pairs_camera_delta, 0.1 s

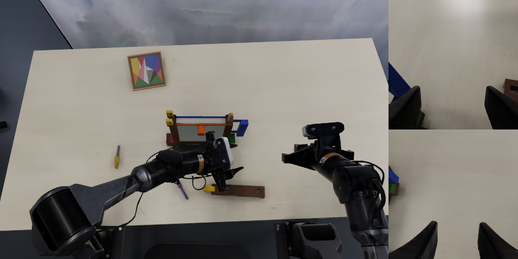R 292 49 710, -2 -20 98, 100 -5 1, 36. L 118 80 773, 81 -7 58, 23 95 -20, 57. Camera 907, -1 -37 -93

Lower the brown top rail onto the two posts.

R: position x=+11 y=-1 z=-9 rotation rx=+1.1 ry=+1.5 rz=+2.0 grip=+1 | L: position x=+25 y=+52 z=+34 rotation rx=-4.9 ry=+2.3 rz=+10.3 grip=+1
